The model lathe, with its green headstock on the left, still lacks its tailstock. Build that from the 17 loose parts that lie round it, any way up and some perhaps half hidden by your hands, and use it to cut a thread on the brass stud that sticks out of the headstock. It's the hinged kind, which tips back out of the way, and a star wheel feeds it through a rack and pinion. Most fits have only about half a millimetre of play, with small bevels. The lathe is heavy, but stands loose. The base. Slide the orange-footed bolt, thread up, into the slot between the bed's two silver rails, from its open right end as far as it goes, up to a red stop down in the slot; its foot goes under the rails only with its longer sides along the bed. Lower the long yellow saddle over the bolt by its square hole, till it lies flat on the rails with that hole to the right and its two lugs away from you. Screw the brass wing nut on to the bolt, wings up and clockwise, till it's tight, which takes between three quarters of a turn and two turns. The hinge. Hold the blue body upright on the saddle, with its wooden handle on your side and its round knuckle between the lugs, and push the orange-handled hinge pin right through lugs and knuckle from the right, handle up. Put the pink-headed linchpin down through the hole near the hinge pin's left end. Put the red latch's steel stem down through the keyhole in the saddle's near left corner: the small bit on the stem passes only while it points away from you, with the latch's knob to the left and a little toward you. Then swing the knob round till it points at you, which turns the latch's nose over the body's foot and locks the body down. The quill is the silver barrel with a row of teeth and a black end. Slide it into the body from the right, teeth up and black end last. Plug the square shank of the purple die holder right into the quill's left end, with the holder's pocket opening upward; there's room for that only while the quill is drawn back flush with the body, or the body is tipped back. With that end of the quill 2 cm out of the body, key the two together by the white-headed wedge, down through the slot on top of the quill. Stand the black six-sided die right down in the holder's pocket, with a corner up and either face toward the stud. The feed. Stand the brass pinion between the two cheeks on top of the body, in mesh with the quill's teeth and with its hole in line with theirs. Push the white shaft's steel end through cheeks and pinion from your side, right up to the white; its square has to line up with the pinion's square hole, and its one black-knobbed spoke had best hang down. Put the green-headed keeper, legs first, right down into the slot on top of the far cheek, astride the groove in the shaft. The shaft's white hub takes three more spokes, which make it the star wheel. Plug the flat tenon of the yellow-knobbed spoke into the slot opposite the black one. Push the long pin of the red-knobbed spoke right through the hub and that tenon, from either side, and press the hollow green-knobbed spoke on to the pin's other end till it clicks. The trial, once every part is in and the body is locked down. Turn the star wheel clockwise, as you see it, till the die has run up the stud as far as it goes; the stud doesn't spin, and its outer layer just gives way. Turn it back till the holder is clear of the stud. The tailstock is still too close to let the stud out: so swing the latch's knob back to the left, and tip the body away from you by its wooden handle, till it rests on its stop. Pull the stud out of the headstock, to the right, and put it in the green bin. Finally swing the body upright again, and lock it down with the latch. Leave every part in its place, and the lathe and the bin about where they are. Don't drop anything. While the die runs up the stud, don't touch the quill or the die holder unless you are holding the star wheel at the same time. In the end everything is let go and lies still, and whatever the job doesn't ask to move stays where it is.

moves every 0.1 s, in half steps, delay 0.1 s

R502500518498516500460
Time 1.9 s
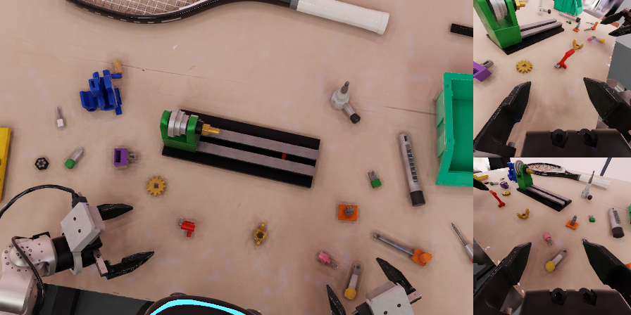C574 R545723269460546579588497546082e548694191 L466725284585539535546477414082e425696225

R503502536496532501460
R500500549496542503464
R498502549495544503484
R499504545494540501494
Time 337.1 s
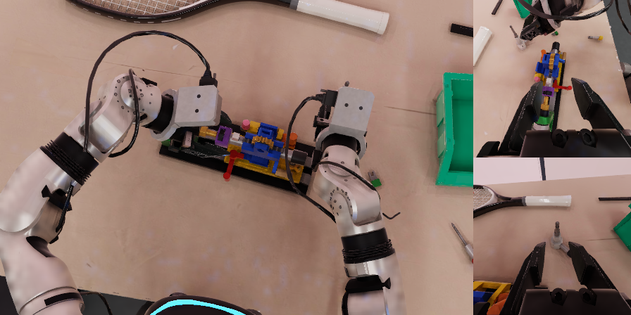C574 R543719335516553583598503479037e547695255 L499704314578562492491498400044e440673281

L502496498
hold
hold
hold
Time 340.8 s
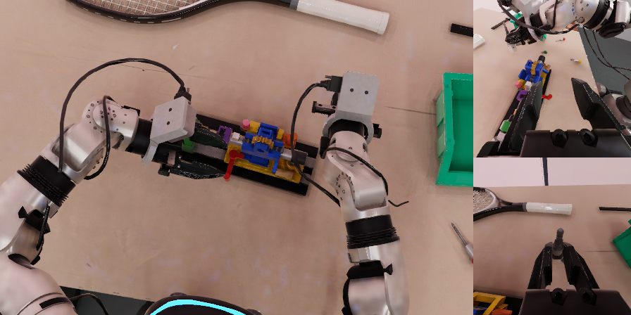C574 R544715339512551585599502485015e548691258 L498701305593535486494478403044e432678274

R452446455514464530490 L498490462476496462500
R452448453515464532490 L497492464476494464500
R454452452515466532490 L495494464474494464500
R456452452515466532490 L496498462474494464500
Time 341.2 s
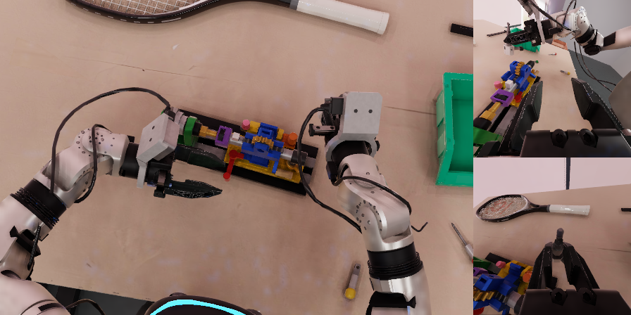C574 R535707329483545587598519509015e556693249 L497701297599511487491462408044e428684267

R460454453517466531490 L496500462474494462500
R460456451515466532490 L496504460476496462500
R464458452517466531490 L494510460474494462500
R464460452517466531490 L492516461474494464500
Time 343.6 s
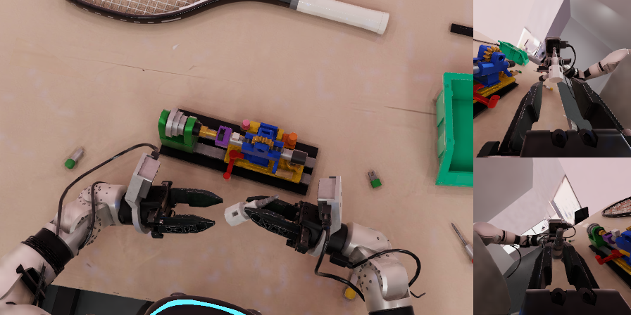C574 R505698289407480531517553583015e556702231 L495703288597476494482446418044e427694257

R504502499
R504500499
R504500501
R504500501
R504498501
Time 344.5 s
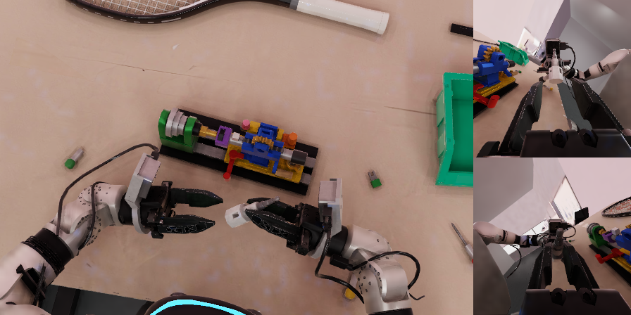C574 R506698289408479532517553583015e556702230 L495703288597476494482446418044e428695257

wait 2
L514496499
L526494497502498500500
L530494498
L526496497
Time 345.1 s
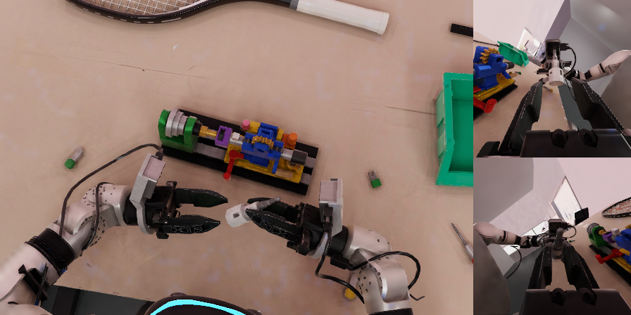C574 R506698289408479532517553583015e556702230 L498702287597476495482446418044e428695257

L522496498502498500500
L520496498
L518496498
L518498498
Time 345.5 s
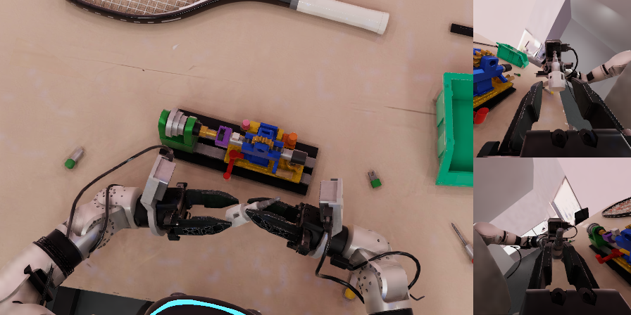C574 R506698289408479532517553583015e556702230 L501702287597476496483447417044e429696257

L518498496502498500500
L516498497
L510498498
L506500499
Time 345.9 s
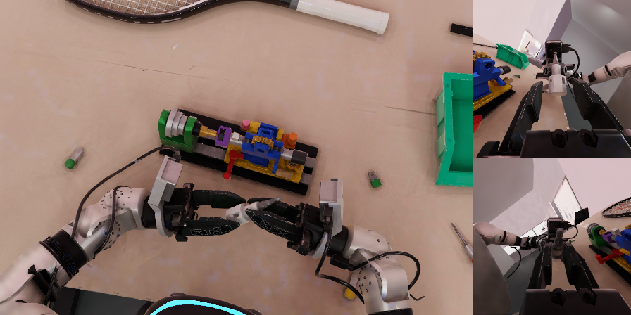C574 R506698289408479532517553583015e556702230 L504701287597476496484447417044e430697258

L504498499502502500460
L502498500502502500460
L502498500502502500470
L502500498500500500475
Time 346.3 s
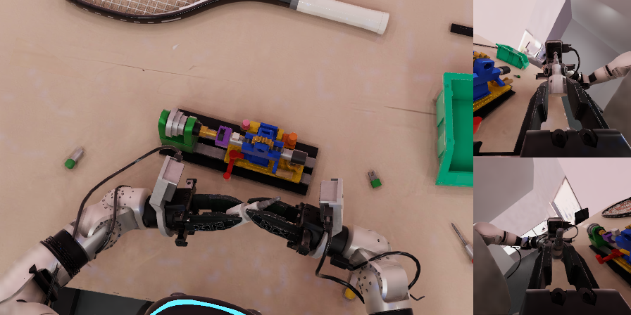C574 R506698289408479532517553583015e556702230 L504701287597476496483447417026e431697258

L502500498500500500475
L502500498500500500475
hold
hold
hold
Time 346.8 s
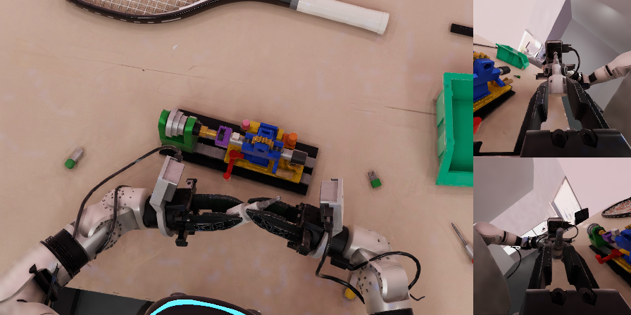C574 R506698289408479532517553583015e556702230 L504701287597476496484447417026e431697258

hold
hold
R500500500
R500500500500500500514
R500500500500500500511
R500498500500500500509
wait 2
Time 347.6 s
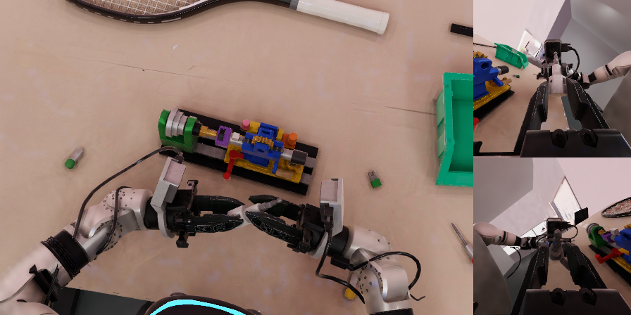C574 R506698289408479532517553583025e556702230 L504701286597476496483447417026e431697258

hold
R511502496
R523504491
R544510487
R558514484
R556518503510508490500
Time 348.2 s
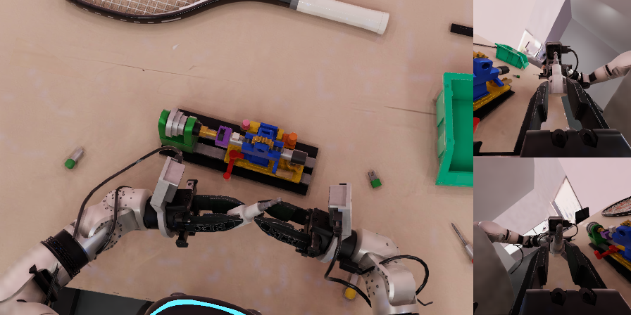C574 R510699287407479531516553583025e557701229 L504701287597476496483447417026e431697258

R547518523518514478500
R540524539526518466500
R539524543527518462500
R537524544527518462500 L501504504495488507490
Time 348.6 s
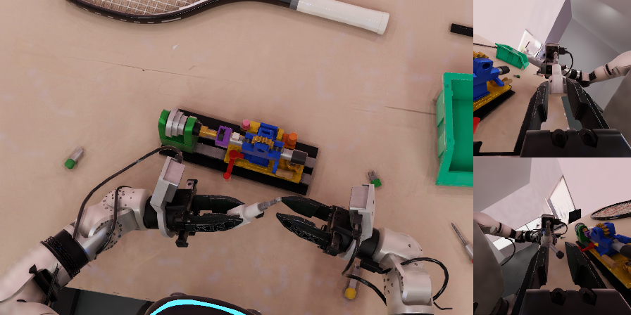C574 R517702290408486536527542587025e559700229 L504701287597476496483447417026e430697257

R537526544527520462500 L502508508493474516490
R540526545529520462500 L502506508490466520490
R540524547529520462500 L504502509489464518490
R538522547529520463500 L504500509487462519490
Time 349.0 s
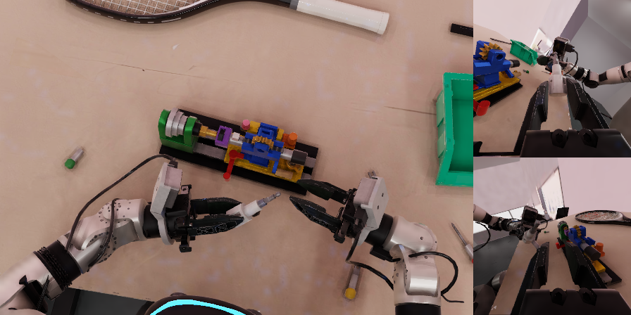C574 R524706298411500545544517588025e559699232 L504704288598488515505442419026e427696253

R537522544527520464500 L504500507487464517490
R527516531519514474500 L503496505492476512490
R515510515509506486500 L503496505492476512490
R505504507503502495500 L501502506491470514490
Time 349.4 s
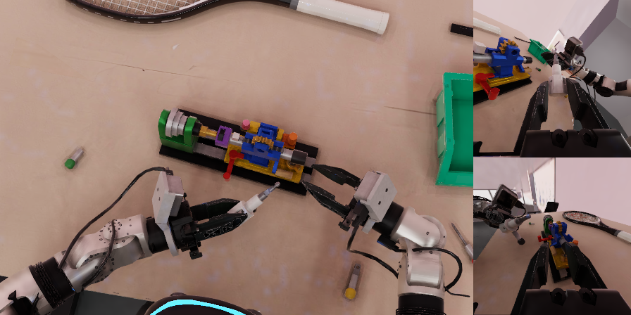C574 R528709303415507552552500586025e559698235 L505705289595498531524439424026e425696250

R505500503 L501504504487464517490
R503500504 L503506504487464519490
R503500504 L503506504488464521490
R503500504 L504510499486464523490
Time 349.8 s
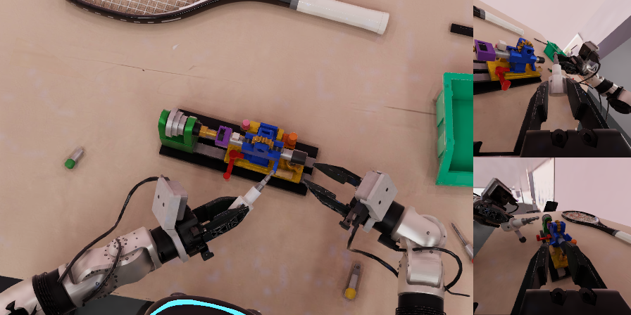C574 R528709303415507552552499585025e559698235 L505706292585511551546437437026e426697248

L502510500486464523490
L504510497488466521490
L502512500488466523490
L502512498486466523490
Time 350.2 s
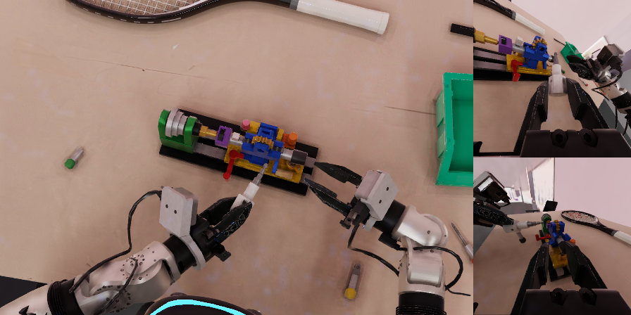C574 R529709303415508552552499585025e559698235 L505708293567528569568441457026e432702248

L500512498486466523490
L500514498486466523490
L500510502493478516490
L503506505498492511490
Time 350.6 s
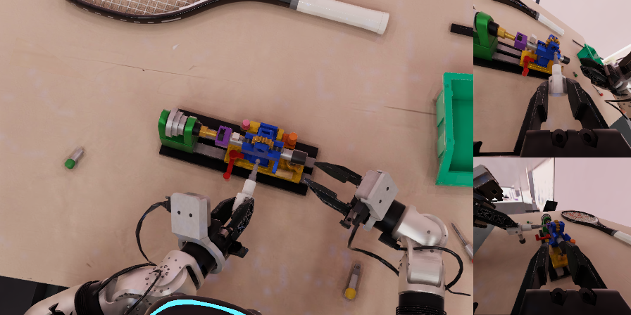C574 R529709304415508552552499585025e559698235 L505709294550539577580446475026e439707250

L502508510499498506490
L508502511
L505502505
L506502499
